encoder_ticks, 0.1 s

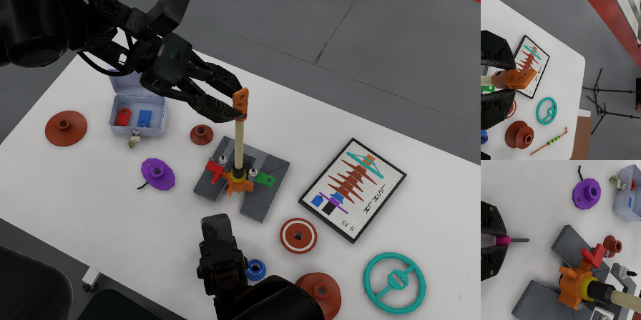R joints -27 -45 60 -120 -61 43 -28, 387 -27 17, 50 45 -74, 67 -74 0, 12. L joints -69 43 -55 -104 55 52 -33, 529 -2 310, 23 -79 -57, -96 -28 0, 24. Camera 157 -213 954, 40 22 -89, 49 -87 0
1739,1532,2732,685,1353,2532,1735,12,1262,2542,1427,864,2673,2637,1668,24

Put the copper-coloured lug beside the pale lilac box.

1740,1535,2735,686,1355,2533,1735,0,1261,2541,1427,865,2673,2638,1667,11
